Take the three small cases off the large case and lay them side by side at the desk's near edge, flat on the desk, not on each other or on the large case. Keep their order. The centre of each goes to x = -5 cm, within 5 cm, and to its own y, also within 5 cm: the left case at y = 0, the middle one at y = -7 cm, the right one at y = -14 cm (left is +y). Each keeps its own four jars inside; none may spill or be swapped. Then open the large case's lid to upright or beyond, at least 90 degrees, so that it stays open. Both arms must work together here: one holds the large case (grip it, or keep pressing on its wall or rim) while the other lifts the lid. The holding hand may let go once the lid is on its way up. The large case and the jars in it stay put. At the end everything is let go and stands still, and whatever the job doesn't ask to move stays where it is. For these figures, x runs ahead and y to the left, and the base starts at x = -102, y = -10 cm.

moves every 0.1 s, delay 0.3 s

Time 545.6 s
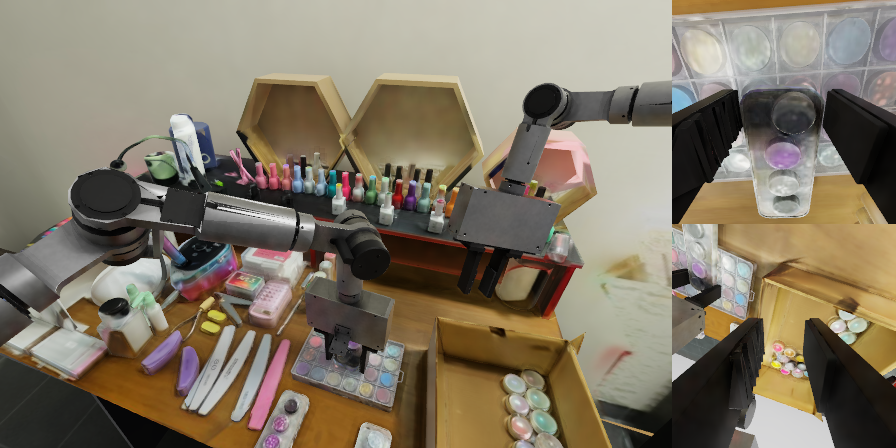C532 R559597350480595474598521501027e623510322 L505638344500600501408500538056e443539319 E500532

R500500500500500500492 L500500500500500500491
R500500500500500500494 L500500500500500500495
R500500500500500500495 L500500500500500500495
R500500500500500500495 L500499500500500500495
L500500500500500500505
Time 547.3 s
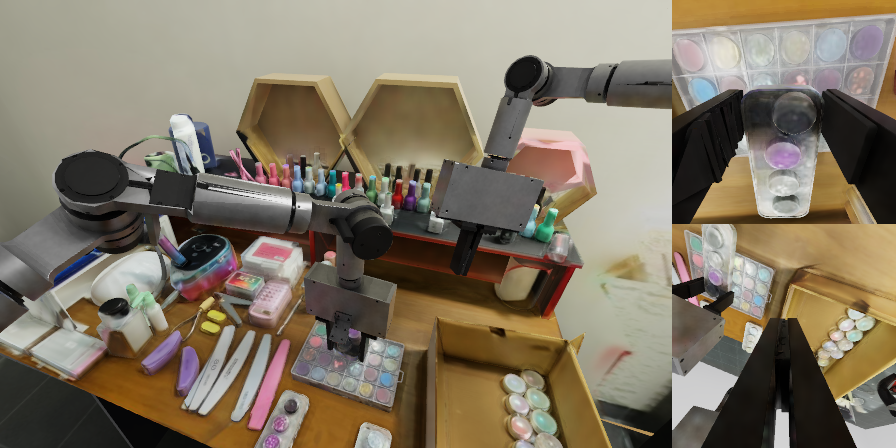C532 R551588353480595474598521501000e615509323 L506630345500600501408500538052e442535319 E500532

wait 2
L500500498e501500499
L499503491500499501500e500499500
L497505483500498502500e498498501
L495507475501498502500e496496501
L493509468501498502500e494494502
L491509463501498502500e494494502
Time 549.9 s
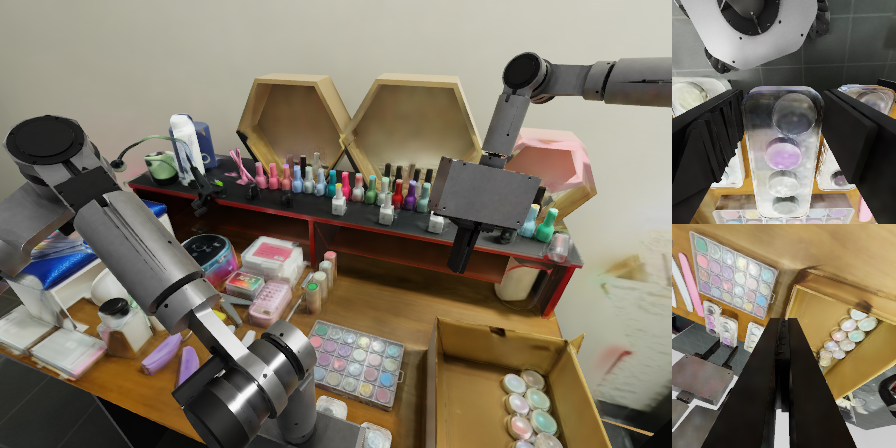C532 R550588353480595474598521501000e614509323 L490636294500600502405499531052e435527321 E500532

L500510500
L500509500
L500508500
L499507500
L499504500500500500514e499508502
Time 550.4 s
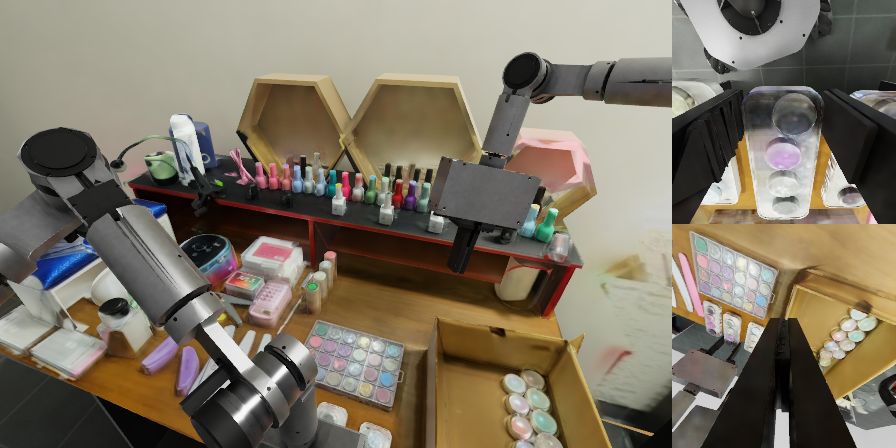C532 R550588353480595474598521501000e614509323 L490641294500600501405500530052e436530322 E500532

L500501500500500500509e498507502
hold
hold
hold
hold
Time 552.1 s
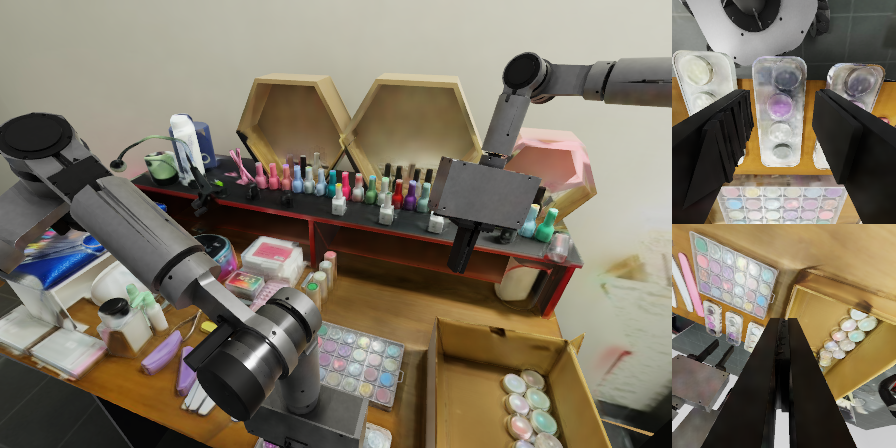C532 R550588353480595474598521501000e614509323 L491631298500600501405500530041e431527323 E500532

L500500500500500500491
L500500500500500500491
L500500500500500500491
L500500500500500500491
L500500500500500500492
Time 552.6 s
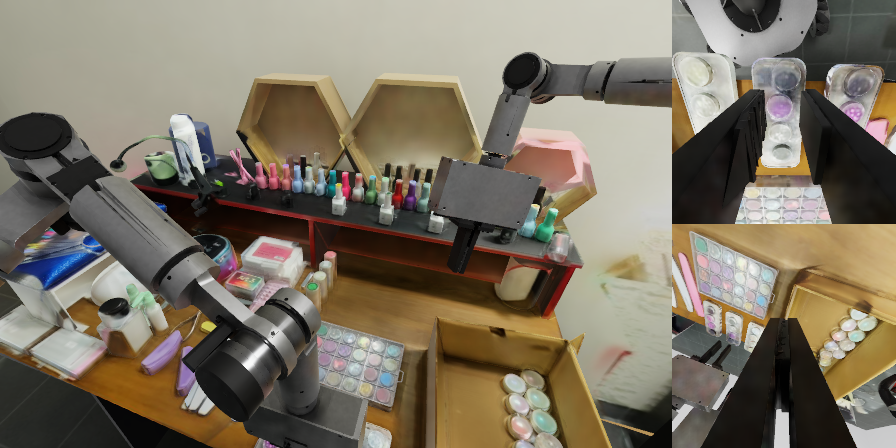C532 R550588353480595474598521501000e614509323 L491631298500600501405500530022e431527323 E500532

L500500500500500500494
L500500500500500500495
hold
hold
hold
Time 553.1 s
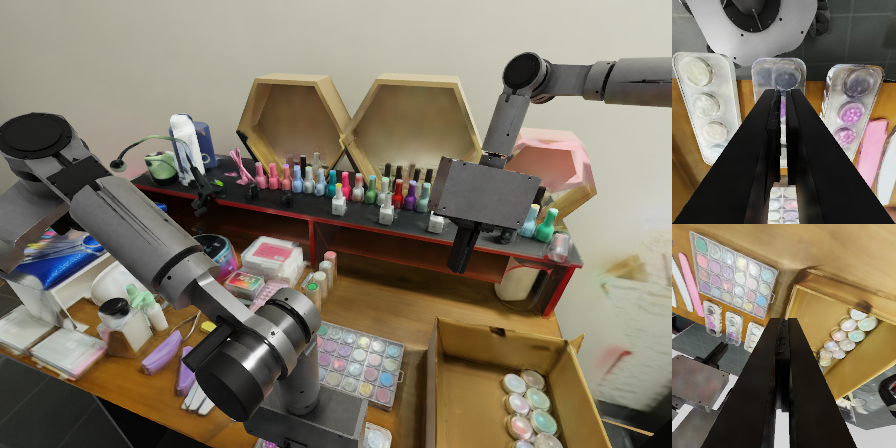C532 R550588353480595474598521501000e614509323 L491631298500600501405500530002e431527323 E500532

L499501502500496501500e501500500
L497504509498486503500e500501500
L496507517495474505500e499504501
L496509524493463507500e499506502
L497510527491455508500e499508503
L500509529490450508500e499508503
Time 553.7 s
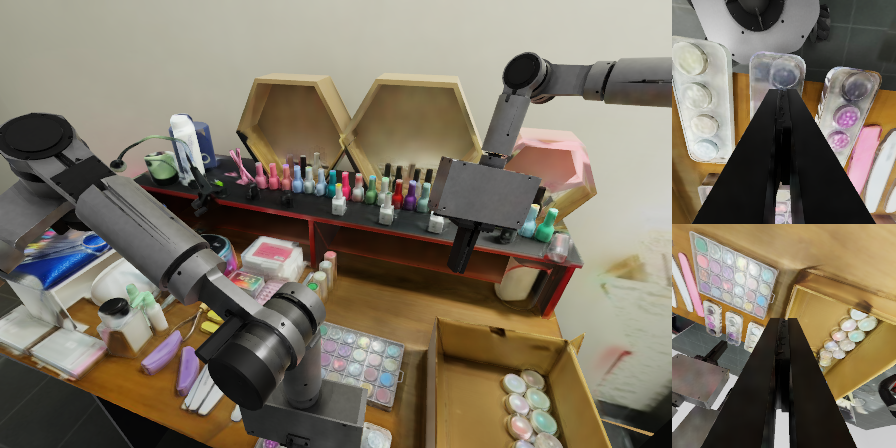C532 R550588353480595474598521501000e614509323 L490632301497600498401498515000e431527323 E500532

L504507531490449507500e499509503
L508503532490451505500e498509503
L510501532491456503500e498508503
L511499530492463502500e498507502
L509498524494472501500e499506502
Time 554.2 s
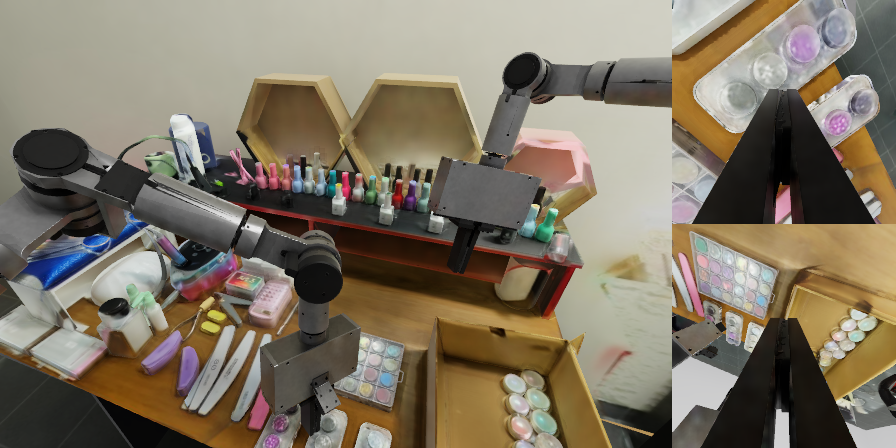C532 R550588353480595474598521501000e614509323 L490636315496597475426481435000e431531324 E500532

L506498515497483501500e499504501
L502499506499494500500e500502500
hold
hold
hold
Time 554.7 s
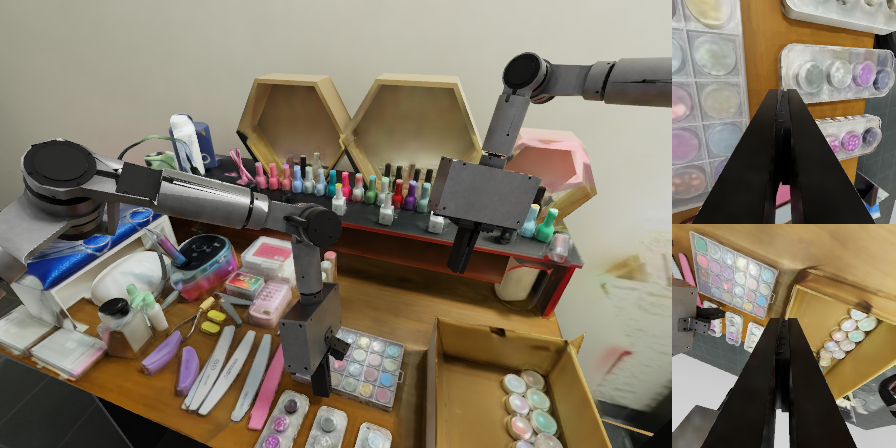C532 R550588353480595474598521501000e614509323 L494635327509594466469471410000e430534325 E500532

hold
R495505504501501500500e497502502
R482519513502505501500e489510507
R466537522503510502500e479520513
R453553527503513504500e471529517
R445564528503515505500e466538518
R444569524503517505500e465544516
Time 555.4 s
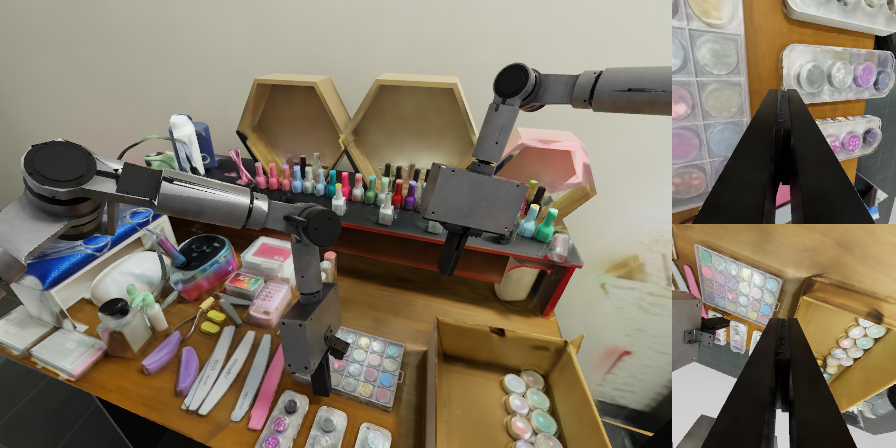C532 R545594357478595477597522496000e611512325 L494636327510594466469470410000e430534325 E500532

R446568518502516506500e467545512
R454561512501514506500e471542508
R465548505500511505500e478535504
R479529501500506503500e487522502
R492512500e495509500
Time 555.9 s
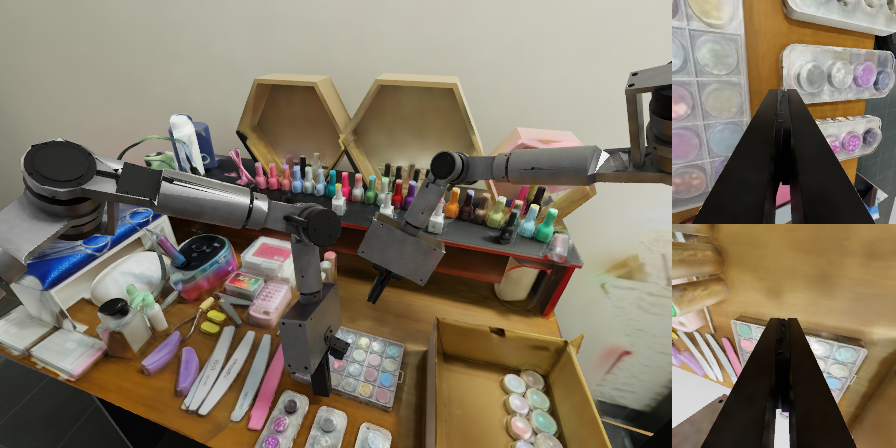C532 R516626371463593493589533470000e595531333 L494636327510594466469470410000e430534325 E500532

R499502500
hold
hold
hold
hold
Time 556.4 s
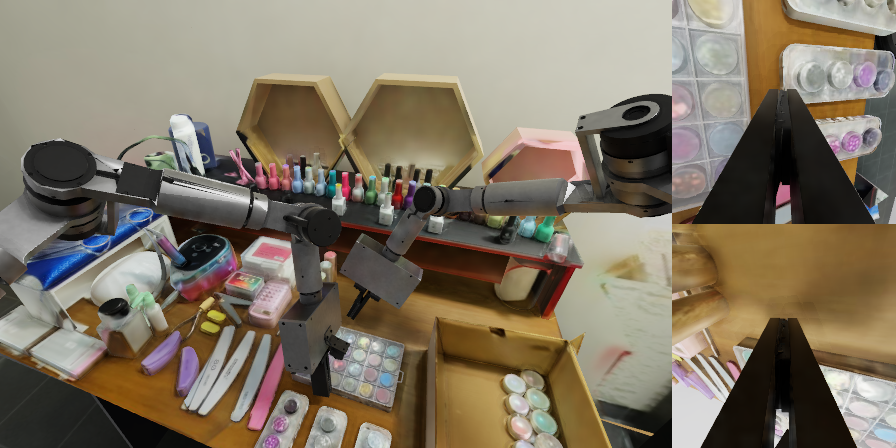C532 R508637372459591496585537463000e589540334 L494636327510594466469470410000e430534325 E500532

R499501499 L500501500
R499501498 L500502501
R499502498 L500502501
R499502498 L501502501
R499502497 L500502501
R498502497 L500503501e497508502
R498501498 L500503501e497509502
R499501498 L501502500
R499502497 L500502501
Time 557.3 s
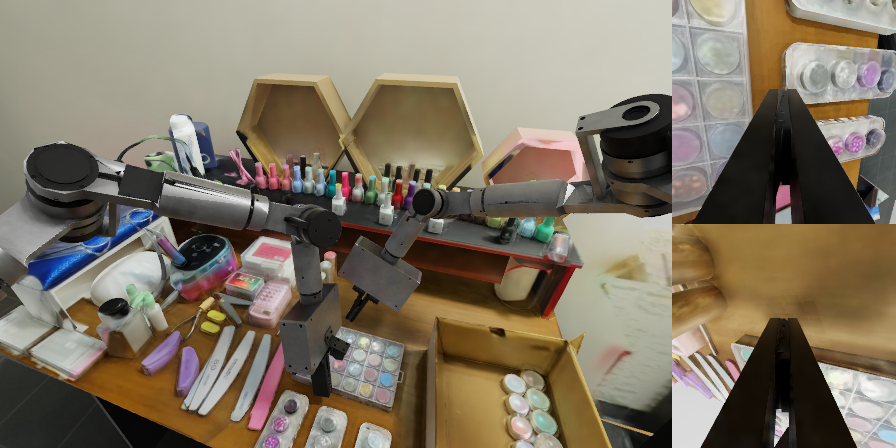C532 R508637371459591496585537463000e589540334 L494637328510594466469471410000e430535325 E500532

R499502497 L500502501
R499502498 L500502500
L500503500
R500502500 L500503500
R500502500 L500503500
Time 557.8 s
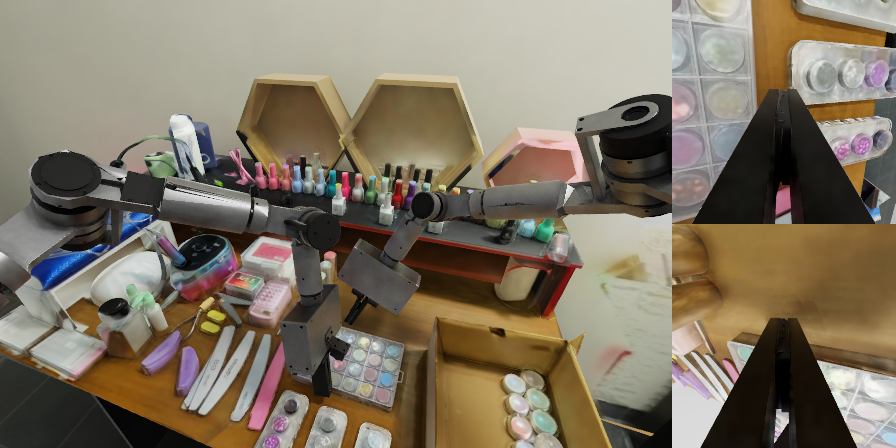C532 R507638370459591496585537463000e589540334 L494638328510594466469471410000e429537326 E500532

R500503500 L500503500
R500502500 L500503500
R500502500 L500504500
R500502500 L500504500
R500503500 L500503500
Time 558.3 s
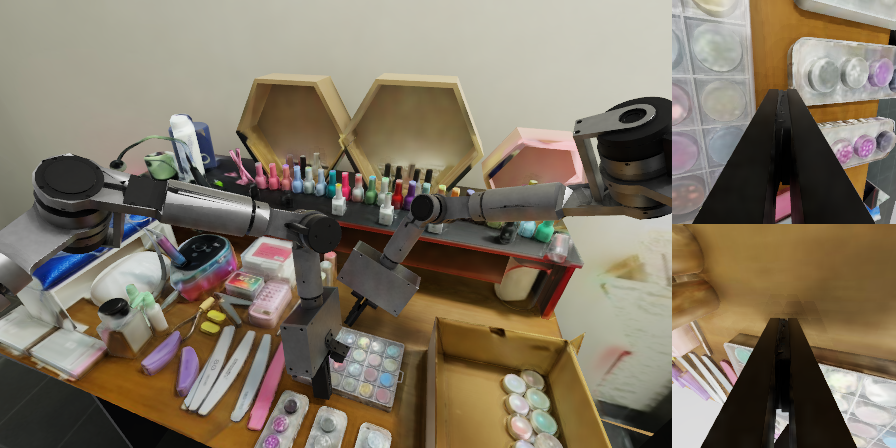C532 R507639369459591496585537463000e589540334 L494639328510593466469470410000e430538326 E500532

R500502499 L500502501
R499502498 L500501502
R499501497 L501502502
R499501497 L501502502
R499501498 L500501502
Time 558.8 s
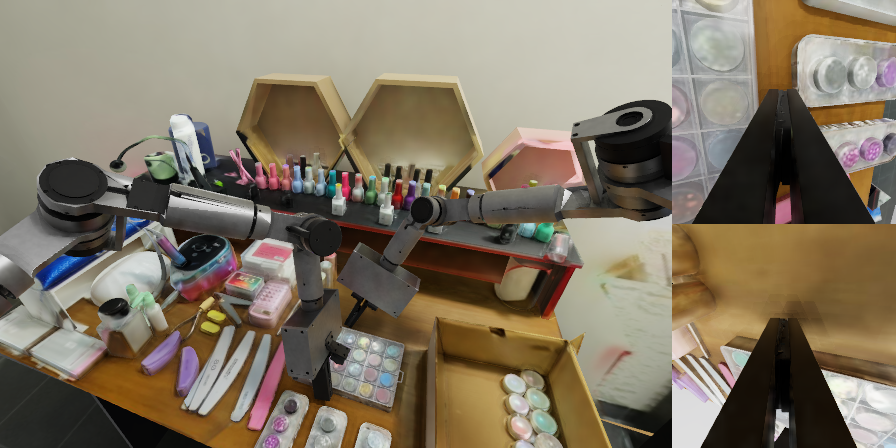C532 R507640369459591496585537463000e589541334 L495641329510593466469470410000e430539326 E500532

R499501498 L501500502
R499500497 L501500502
R499500497 L501500503
L501500502
R499500498 L501501502
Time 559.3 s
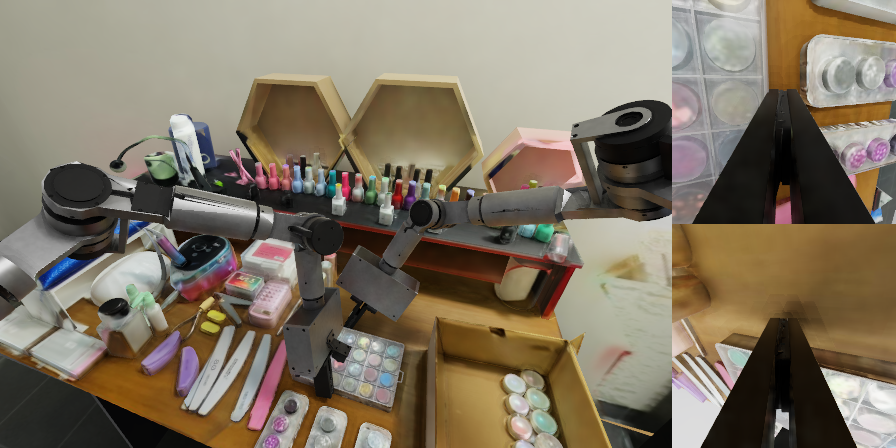C532 R507641368459591496585537463000e589541334 L495641330510594466469471410000e431541326 E500532

R499499497 L501500503
R499500498 L501500503
L501500502
R500500500 L500500500
hold
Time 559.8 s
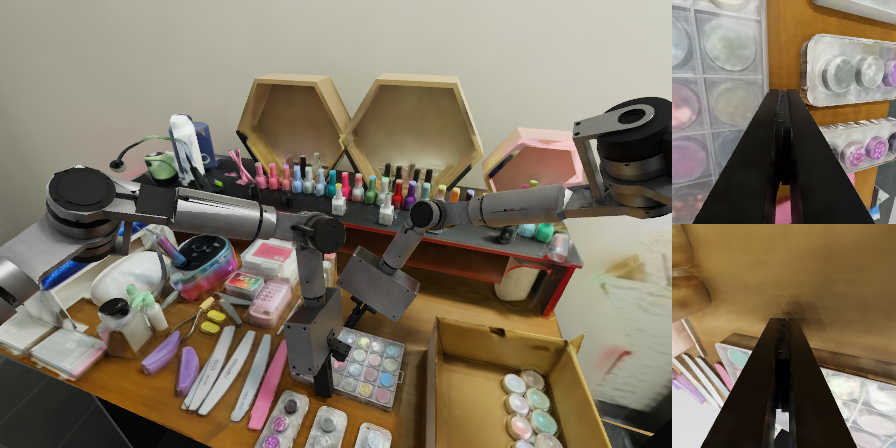C532 R507641368459591497585537463000e589540334 L495641330509593465469469410000e432541326 E500532

hold
hold
hold
L501499502
L502499504500499501500
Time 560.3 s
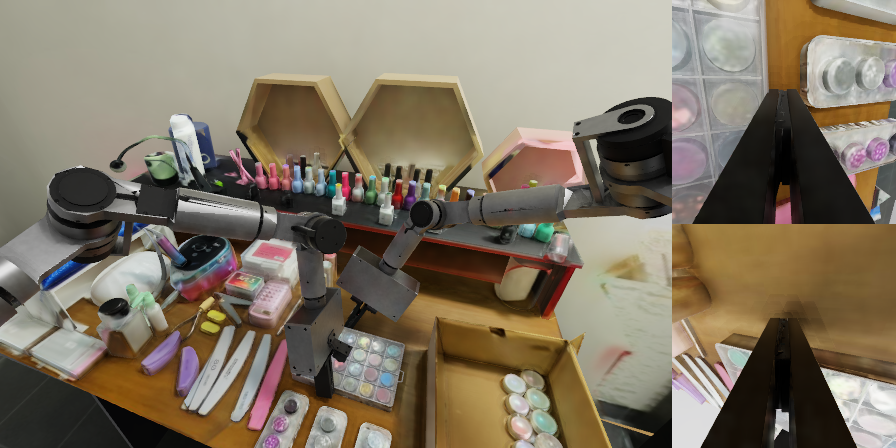C532 R507641368459591497585537463000e589540334 L495641330509593465469470410000e432541325 E500532

L501495503
L501493501
L501488502
L501485503
L502482506504500498500
L502479507508500497500
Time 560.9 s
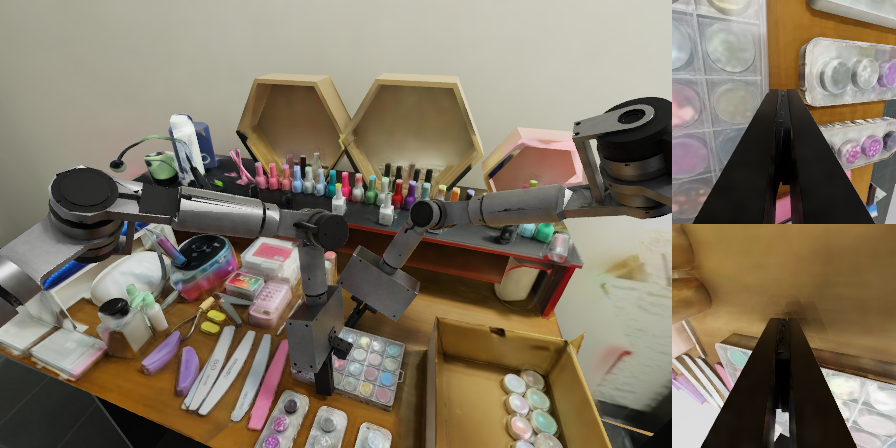C532 R507641368459591498585537463000e589540334 L495639330508593465469469410000e432540325 E500532

L502477509512500496500
L503476512514500495500
L504476515515501495500
L505478517515501495500
L505481518514500495500
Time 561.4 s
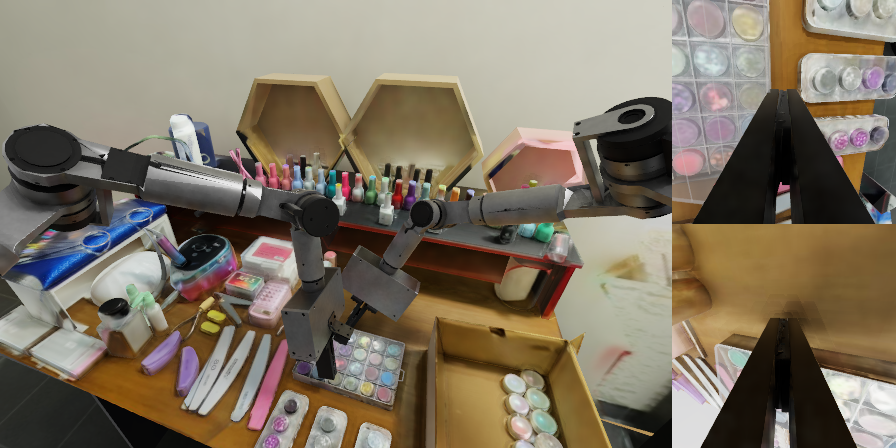C532 R507641368459591498585537463000e589540334 L497629333513596477469482407000e428529325 E500532

L505484519513500495500
L503491511507501498500
R499500499 L500497503
hold
hold
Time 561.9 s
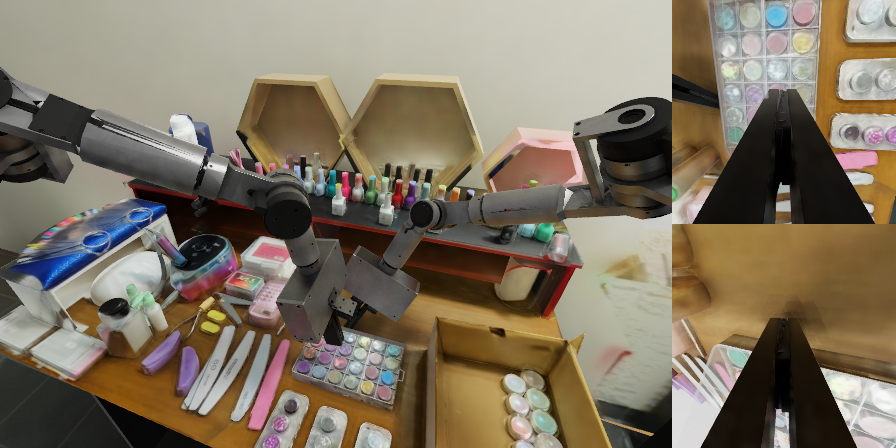C532 R507641368459591497585537463000e589540334 L500619342522598501468508406000e423515321 E500532

hold
hold
R500499502 L501496505503500499500
R501499504 L503492510506500497500
R501499503 L503494507505500498500
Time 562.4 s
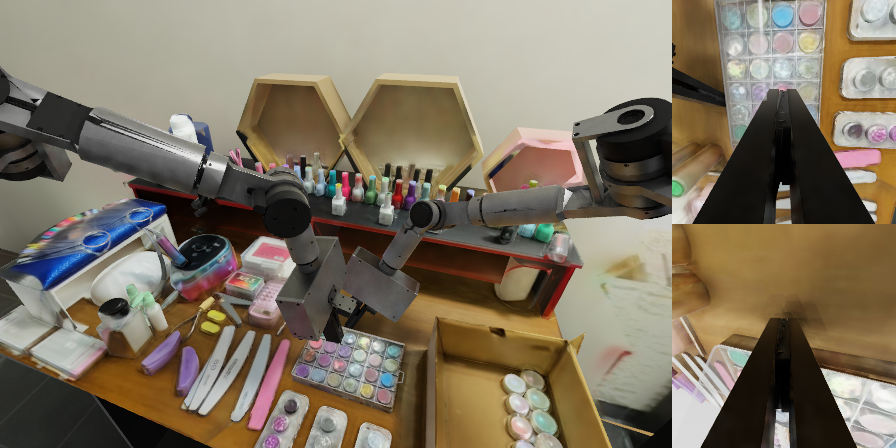C532 R506641368459591497585537463000e589540334 L499619343522598502468509406000e423514321 E500532

R502498504 L502495508505500499500
R502496507 L503494511506500498500
R502496507 L503495509505500498500
R502495506 L503495509505500499500
R503493506 L504495511506499498500
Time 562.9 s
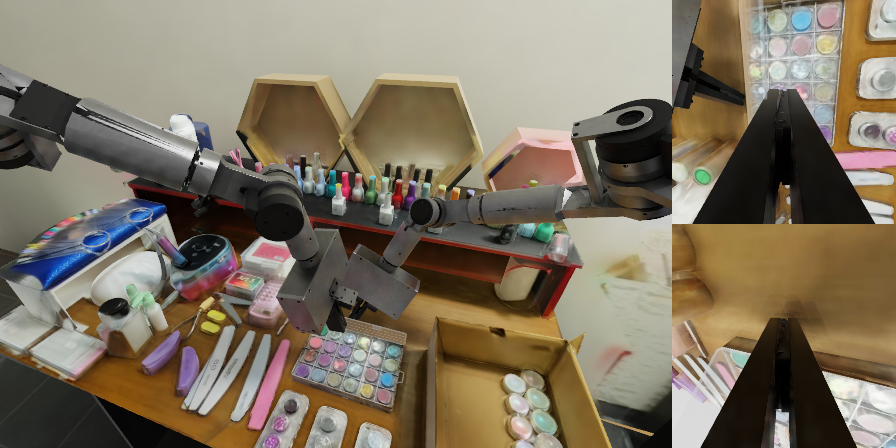C532 R507640369459591496585537463000e589541334 L501616347525596511468518407000e423511319 E500532

R502494505 L503496510505500498500
R502493504 L502497509504500499500
R503492503 L503497510505500499500
R503492503 L502497509505500498500
R502492503 L502497508503500499500
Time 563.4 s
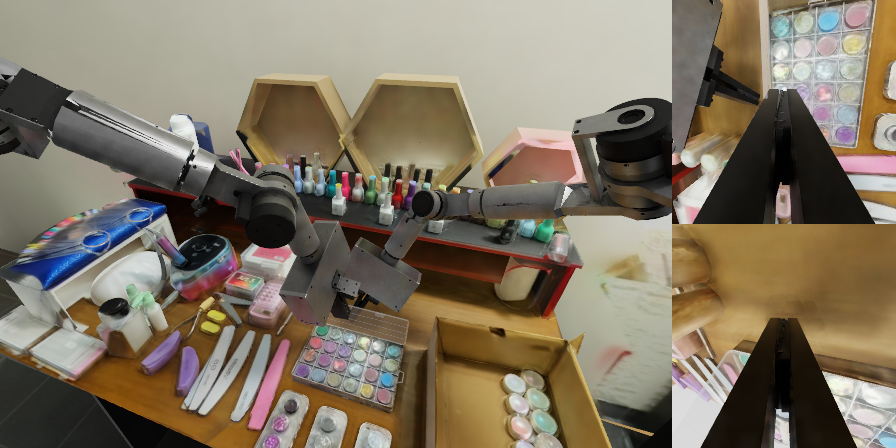C532 R508638371459591496585537463000e589540334 L503614352528594520470528409000e423508317 E500532

R502492502 L501498507
R502493502 L502499506
R502494502e505501501 L502499504
R502495501 L502499504
R502495501 L502500505
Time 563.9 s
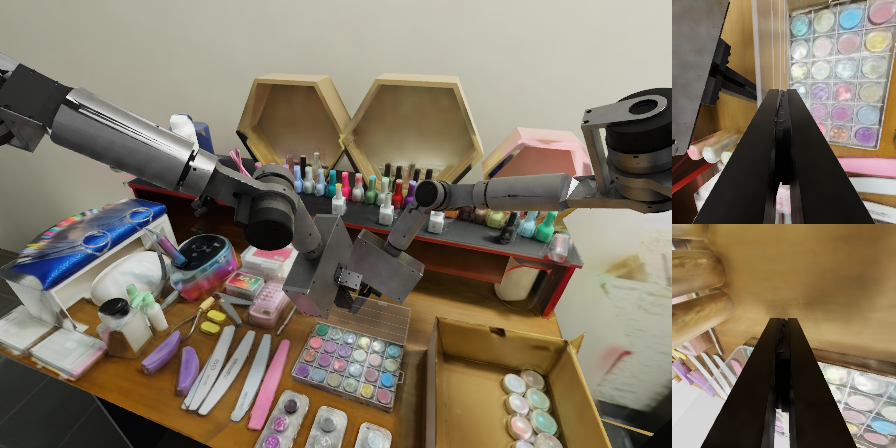C532 R509634373459591496585537463000e590538334 L504612357530592525470534411000e424507316 E500532

R502495500 L502500505
R502495501 L501499505
R501496501 L501499504
R501497500 L501500503
R501497500 L501500503
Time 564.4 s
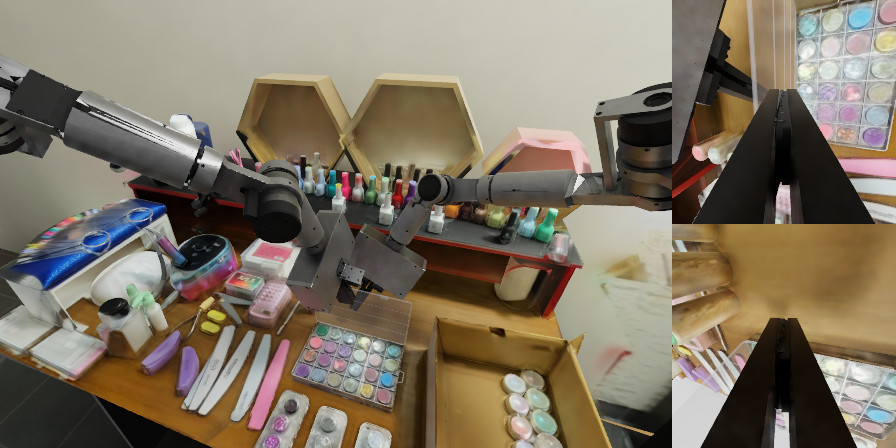C532 R510631373459591496585537463000e592537334 L505612359530592525470534411000e425508317 E500532

R501497501 L501500503
R501497501 L501500503
R501497500 L501500502
R501497500 L501500502
R501497500 L501500503
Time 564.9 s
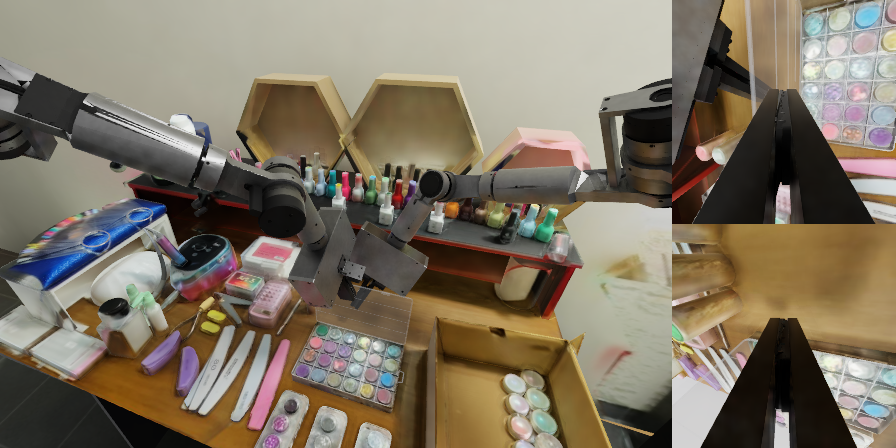C532 R510629373459591496585537463000e593536334 L506611361530592525470534411000e425510318 E500532

R501498500 L501500503
R501497500 L501501503
R501497500 L501500503
R501497500 L501500502
R501498500 L501500502
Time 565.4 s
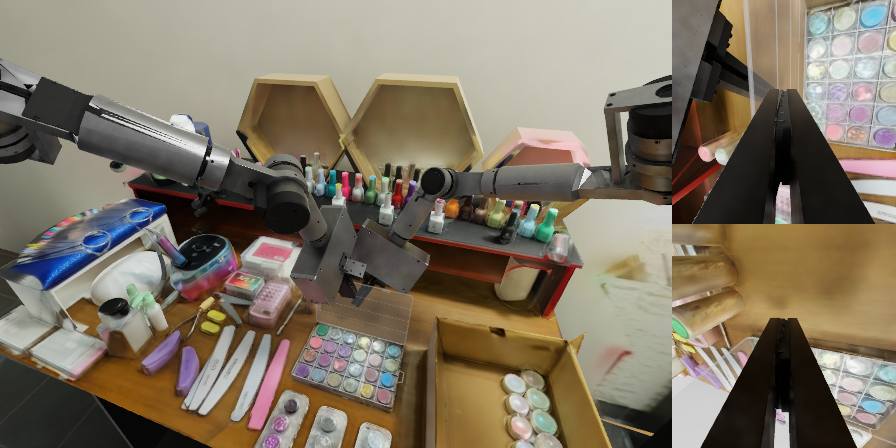C532 R511628373459591496585537463000e593535333 L506611363530592525470534411000e425511318 E500532

hold
hold
hold
hold
R501494500 L499498498
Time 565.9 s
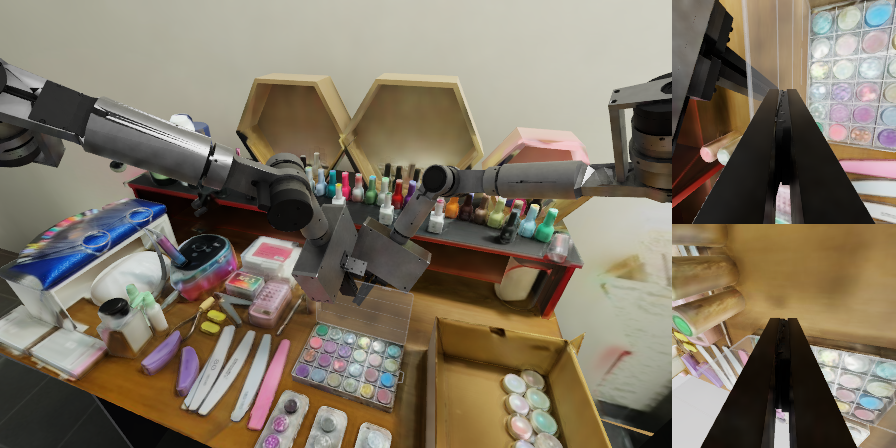C532 R511627373459591496585537463000e594534333 L507611364530592525470534411000e425511319 E500532

R501488500 L498496496
R502486500 L498495495
R502486499 L499495496
R507473497500500500540 L494485488
R511460494500500500540 L489475480
R516454491501500500540 L484465479501500499540
R519454488501500500532 L480460479501500499540
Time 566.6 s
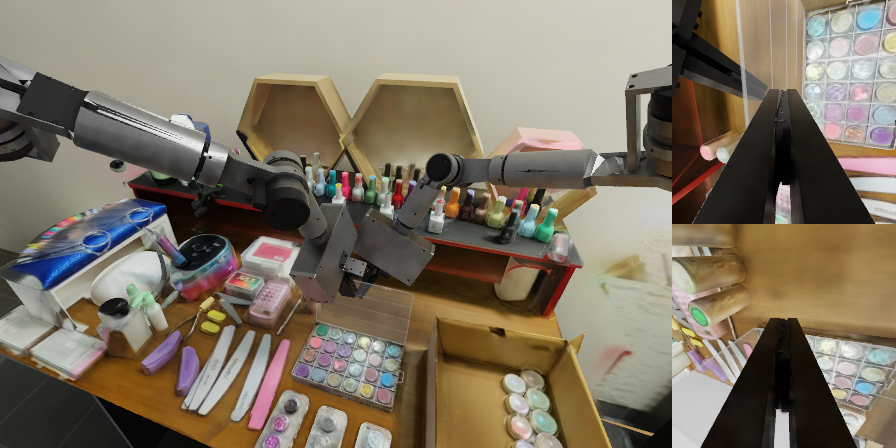C532 R513620372459591496585537463011e596530332 L506609361529592525470534411000e424508317 E500532

R519459488501500500516 L479457483501500500540
R517464488 L479456486501500500532
R509480493 L489474492500500499514
R502493499 L498492498
hold
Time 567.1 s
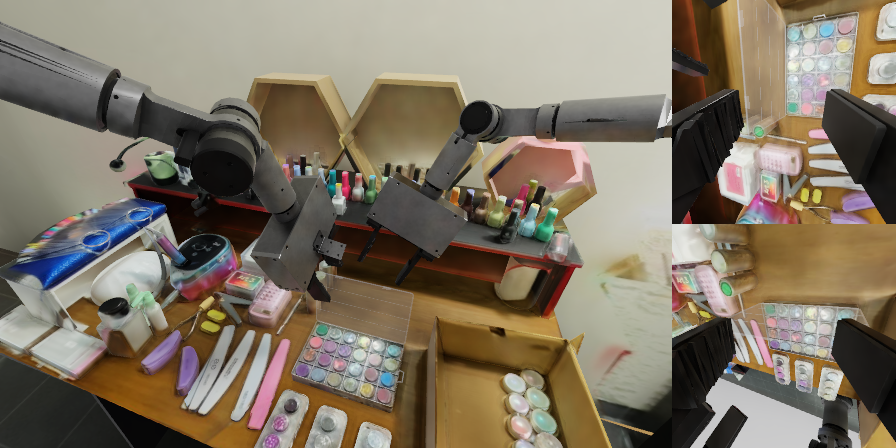C532 R521599366459591496585537463072e606516328 L496591350529592526470534411063e412495311 E500532

hold
hold
hold
hold
hold
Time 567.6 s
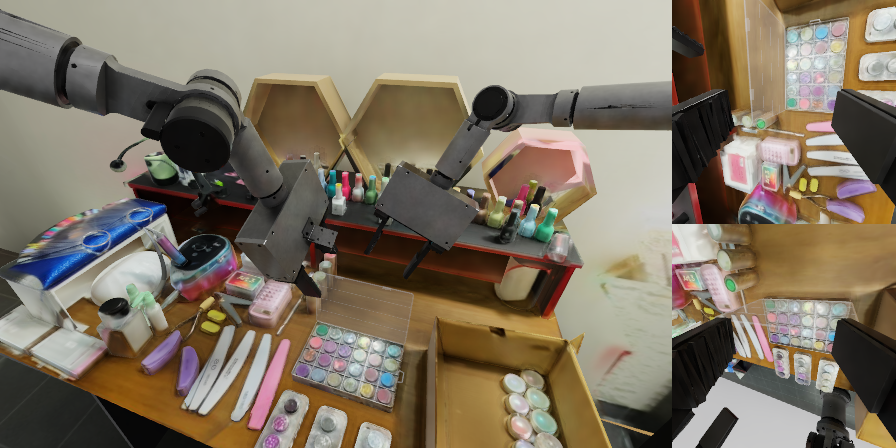C532 R523595366459591496585537463072e609512326 L494586349530592526470535411071e408493309 E500532

hold
hold
hold
hold
hold
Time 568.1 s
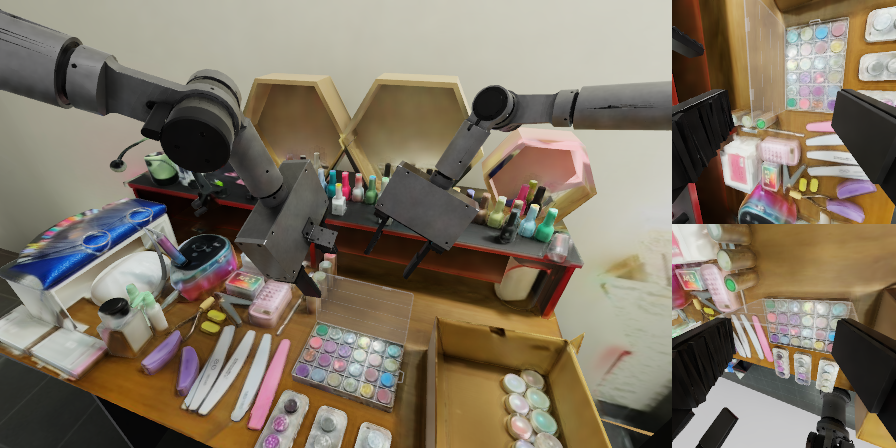C532 R523595366459591496585537463072e609512326 L494586349530592526470535411071e408493309 E500532

hold
hold
hold
hold
hold
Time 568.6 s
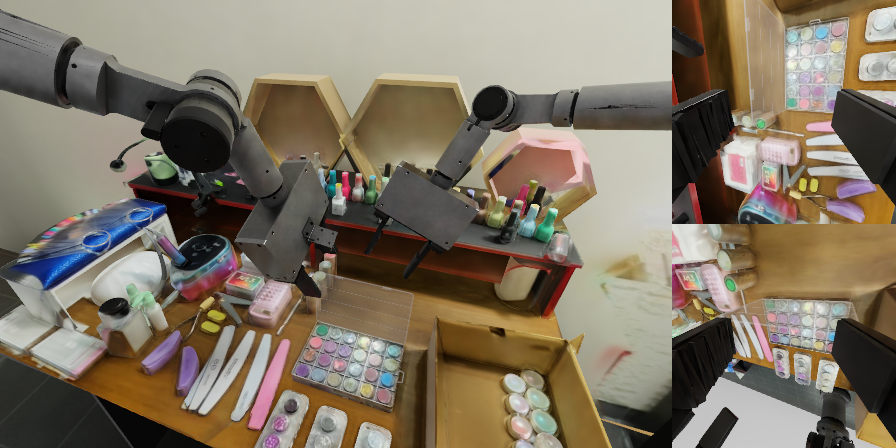C532 R523595366459591496585537463072e609512326 L494586349530592526470535411071e408493309 E500532

done
